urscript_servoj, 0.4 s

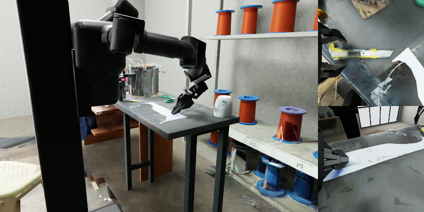R joints -81 -13 108 -64 -58 63 75, 366 -49 18, -66 28 -70, 64 -28 -72, 0. L joints 88 76 67 -138 59 64 -12, 238 391 24, 14 -11 -98, -67 -74 -1, 53. Camera -347 -1065 388, 50 83 -26, 86 -52 0
servoj([-1.4148, -0.2295, 1.8904, -1.1223, -1.0066, 1.1081, 1.3135]) # right
rq_move(255) # right
servoj([1.5374, 1.3283, 1.1608, -2.4116, 1.0358, 1.1160, -0.2018]) # left
rq_move(127) # left

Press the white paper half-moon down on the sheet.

servoj([-1.4120, -0.2276, 1.8904, -1.1172, -1.0054, 1.1075, 1.3152]) # right
servoj([1.5450, 1.3391, 1.1396, -2.3972, 1.0361, 1.0937, -0.1879]) # left
rq_move(128) # left
